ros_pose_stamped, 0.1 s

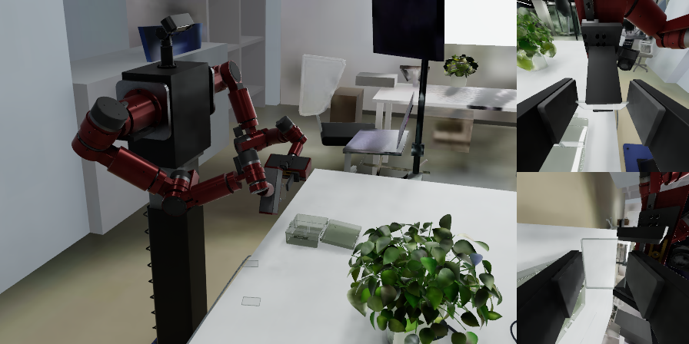R 423 -54 171, -8 91 -41, -2 41 91, 39. L 423 -32 191, 3 -96 -28, -100 -3 0, 47. Camera 946 -1676 866, -32 88 -34, 94 34 0
right_pose: {position: {x: 0.4228, y: -0.0538, z: 0.1708}, orientation: {x: 0.030, y: -0.840, z: -0.541, w: 0.029}}
right_gripper: {position: 0.0392}
left_pose: {position: {x: 0.4227, y: -0.0324, z: 0.1913}, orientation: {x: 0.573, y: -0.556, z: 0.431, w: 0.420}}
left_gripper: {position: 0.0471}

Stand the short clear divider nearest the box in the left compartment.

right_gripper: {position: 0.0544}
left_pose: {position: {x: 0.4227, y: -0.0322, z: 0.1916}, orientation: {x: 0.573, y: -0.556, z: 0.431, w: 0.420}}
left_gripper: {position: 0.0430}
